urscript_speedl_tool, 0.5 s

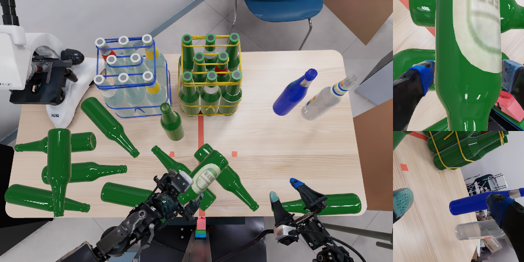R 214 700 17, -48 21 85, 32 -86 39, 85. L -30 773 23, 56 73 40, 71 -16 -69, 66. Camera 873, -2 97 25, 100 2 0

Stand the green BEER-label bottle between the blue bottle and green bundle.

speedl(in_tool([0.000, 0.000, 0.000, 0.00, 0.00, 0.00]), a=5) # right
rq_move(20) # right
speedl(in_tool([0.070, 0.030, -0.033, -0.17, -0.17, -0.34]), a=5) # left
rq_move(185) # left
